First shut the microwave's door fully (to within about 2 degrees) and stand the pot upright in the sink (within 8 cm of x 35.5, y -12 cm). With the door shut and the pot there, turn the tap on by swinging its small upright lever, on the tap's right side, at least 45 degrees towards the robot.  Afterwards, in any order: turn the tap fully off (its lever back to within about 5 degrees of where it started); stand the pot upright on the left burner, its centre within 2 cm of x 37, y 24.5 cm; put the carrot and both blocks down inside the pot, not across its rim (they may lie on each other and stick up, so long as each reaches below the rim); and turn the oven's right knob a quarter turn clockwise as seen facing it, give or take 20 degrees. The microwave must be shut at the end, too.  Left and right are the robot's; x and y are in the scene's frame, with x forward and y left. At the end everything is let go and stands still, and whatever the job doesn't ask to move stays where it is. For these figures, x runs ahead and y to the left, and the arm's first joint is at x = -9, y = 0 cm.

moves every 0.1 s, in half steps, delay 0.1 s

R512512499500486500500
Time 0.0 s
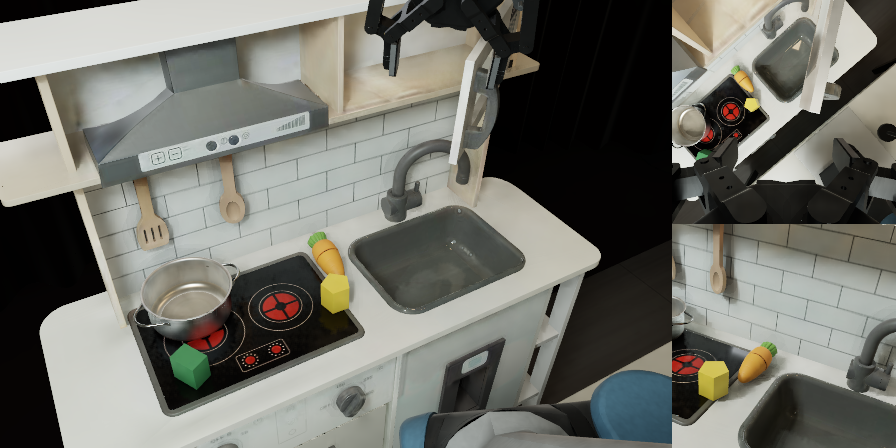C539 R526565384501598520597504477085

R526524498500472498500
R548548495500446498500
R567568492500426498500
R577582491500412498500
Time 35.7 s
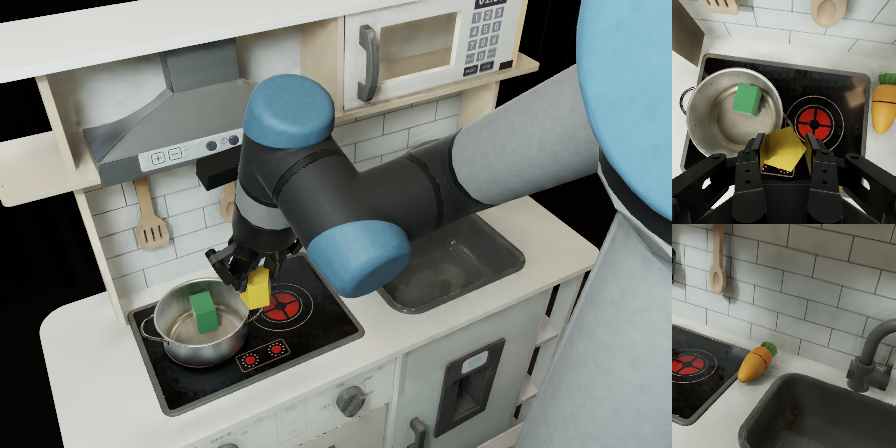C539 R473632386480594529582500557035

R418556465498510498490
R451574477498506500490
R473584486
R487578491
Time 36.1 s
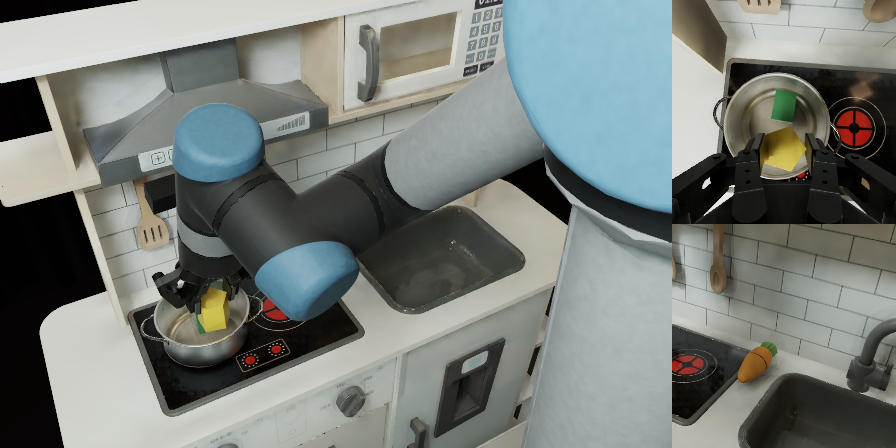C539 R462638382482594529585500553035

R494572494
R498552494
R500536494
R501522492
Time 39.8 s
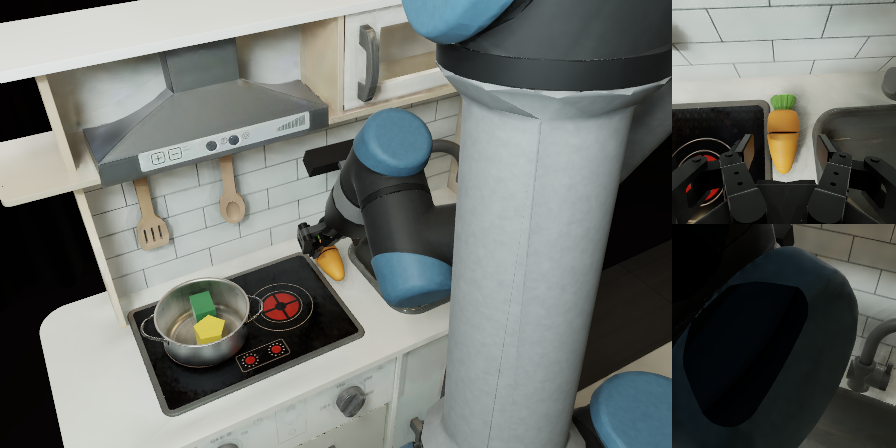C539 R500645416479587546591500542057

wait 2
R493520512
R486540525
R482556533
R479566539
R482552531500500500460
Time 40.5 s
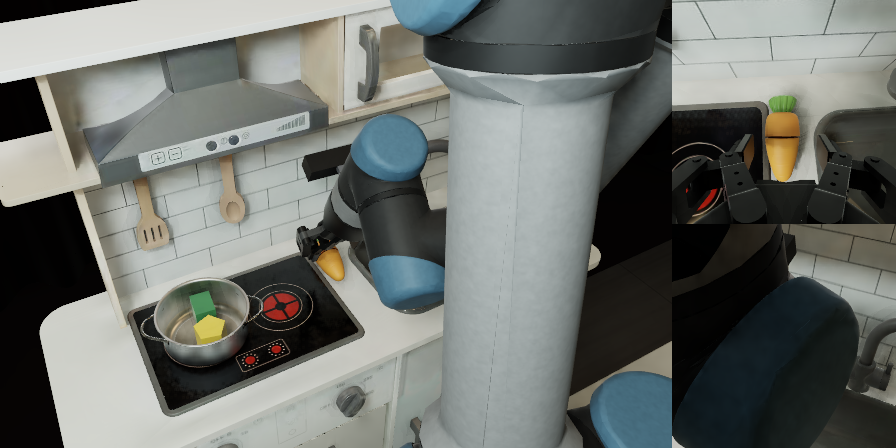C539 R499649419479587545591500541057

R487536521500498500460
R491518511500498500460
R496506504
R494478498502500500460
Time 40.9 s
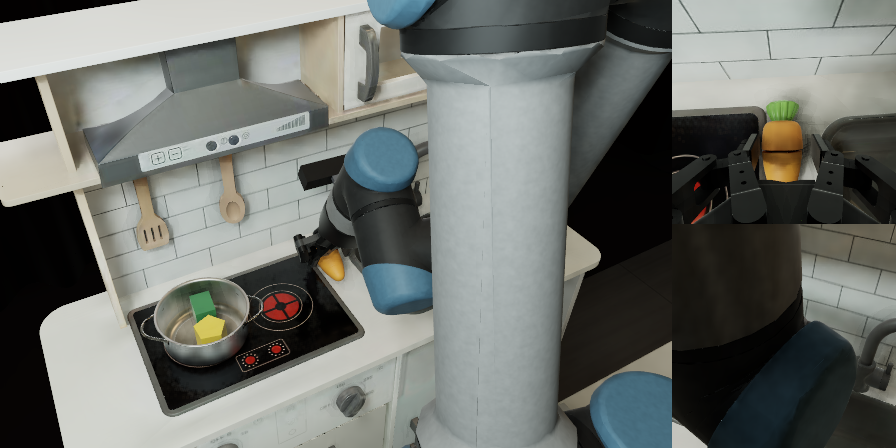C539 R498654421479587545591500542041

R491454491504500500465
R468438462508500503465
R448426434510502503465
R416422400512504503490
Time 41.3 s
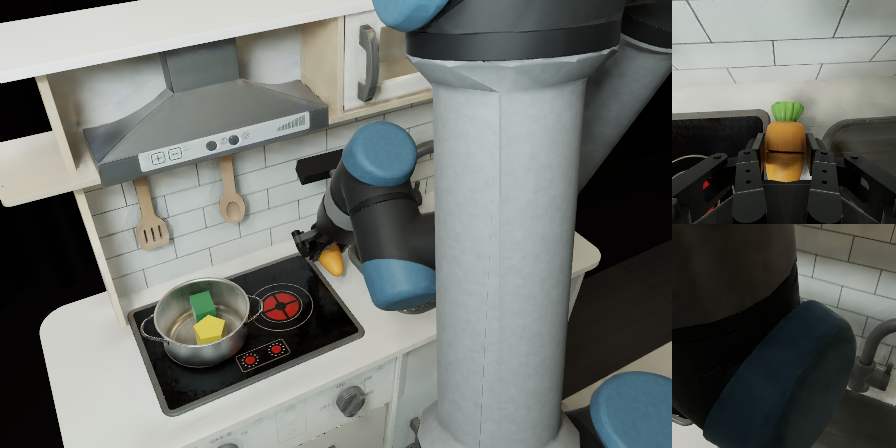C539 R496649419479586546591500542035

R392422377512504503490
R369424365508508503490
R353428360504510502490
R342450367498512500490
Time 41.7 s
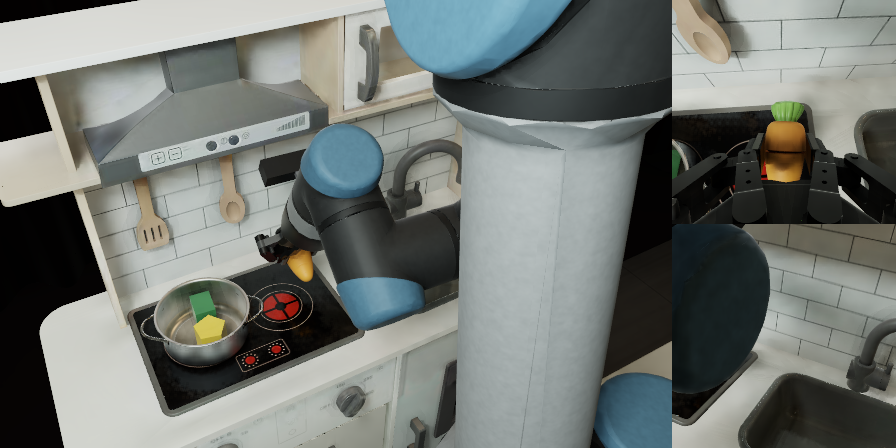C539 R485641407479584550592499540035

R334468375494514500490
R352494396492514499490
R371514415492512497490
R410530442494508498490
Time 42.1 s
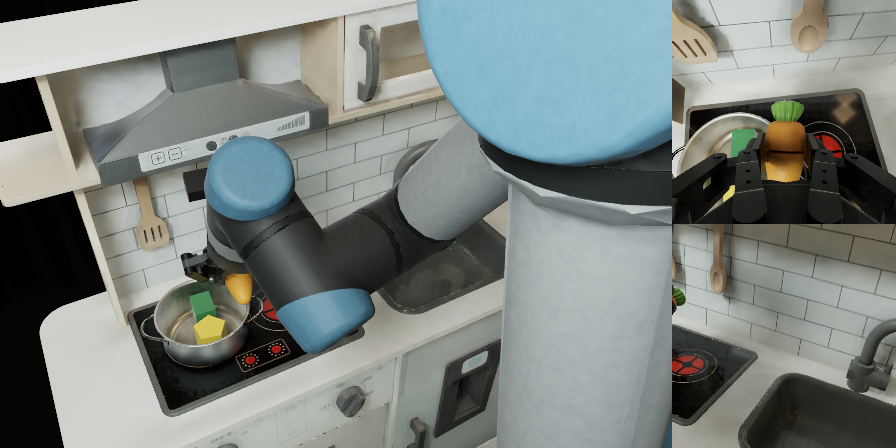C539 R466637393482585549594500534035

R440540462496506498490
R465532480
R481522489
R490512495
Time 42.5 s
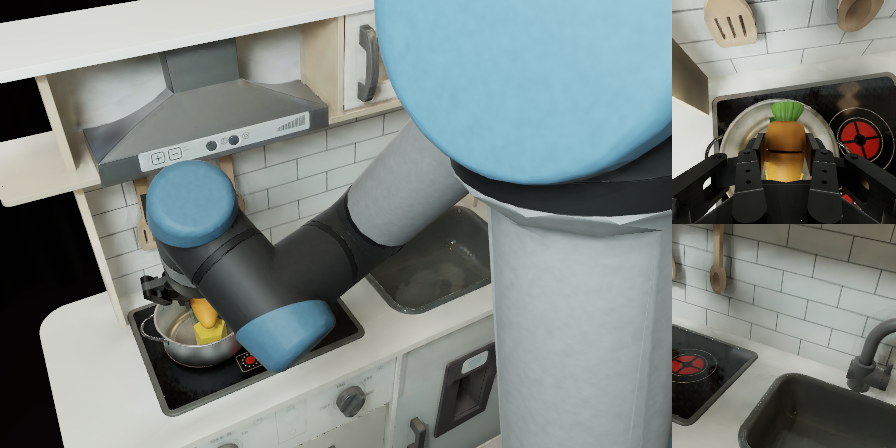C539 R458641387485587547595499531035

R494504498
R494502498
R496500500
hold
